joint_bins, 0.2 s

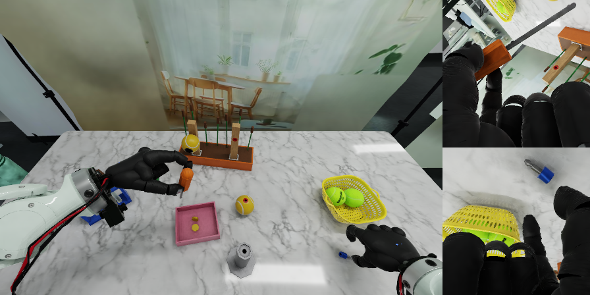R joints -48 1 -13 -114 -14 26 -24, 303 -366 65, 9 33 -94, -97 25 0, 34, tips 0 -120 201, 0 -165 191, -10 -130 105, 7 -131 92, 23 -123 99. L joints 6 -20 32 -116 -18 -16 25, 376 65 285, -24 -92 -31, 97 -24 -4, 18, tips -17 128 205, -27 162 189, -21 130 100, -12 126 85, 11 123 92. Camera 170 -11 611, 68 0 -74, 0 -100 0

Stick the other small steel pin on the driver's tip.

127 128 127 130 129 128 125 88 128 128 128 128 128 128 128 128 128 128 128 128 128 128 128 128 128 128 128 128 128 128 0 128 128 128 128 128 128 128 128 128 128 128 128 128 128 128
